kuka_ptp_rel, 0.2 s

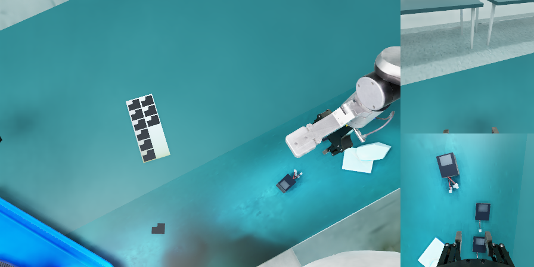R joints 55 82 -78 -113 8 24 61, 292 -301 44, -2 19 -98, 100 6 0, 37. L joints -16 30 -5 -95 -14 55 -29, 569 326 156, 79 -24 -57, -27 -96 2, 69. Camera 178 42 976, 25 -12 -96, -43 -90 0

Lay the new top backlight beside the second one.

R: PTP_REL {A1 0.35, A2 -1.52, A3 -0.02, A4 -3.90, A5 -0.82, A6 3.83, A7 0.71}
R: GRIP(38.0)
